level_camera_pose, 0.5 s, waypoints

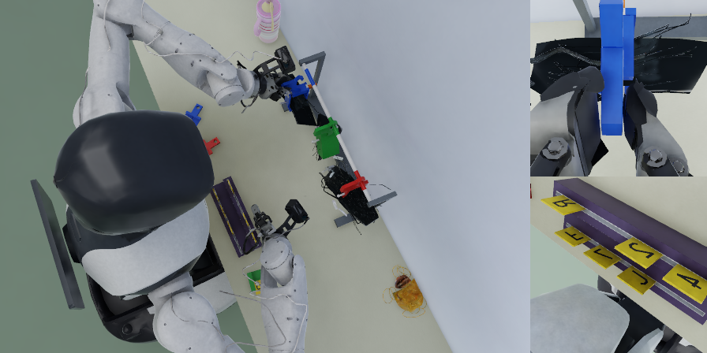R 6 1148 163, -16 79 59, 56 57 -60, 120. L 68 1027 555, 69 65 32, 40 3 -92, 10. Camera 1330, 1 97 25, 100 -1 0
R502787291484579559556557440120 L517757389569565532540503408010

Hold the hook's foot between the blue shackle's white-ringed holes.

L522756391569564533540503409000
